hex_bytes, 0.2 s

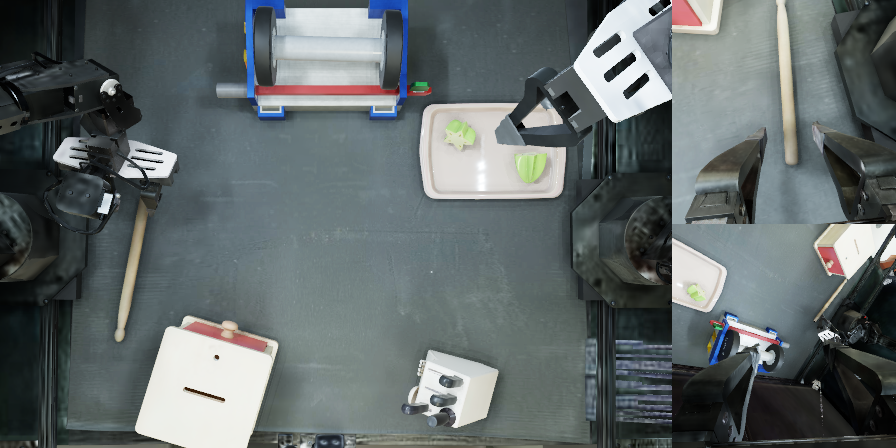R 161 431 99, -37 89 -28, -73 -46 -51, 56. L -284 796 47, -10 77 -62, -99 0 16, 43. Camera 854, 1 100 3, 100 -1 0

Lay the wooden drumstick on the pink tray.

8008008008008008001258058017FC80080080048F
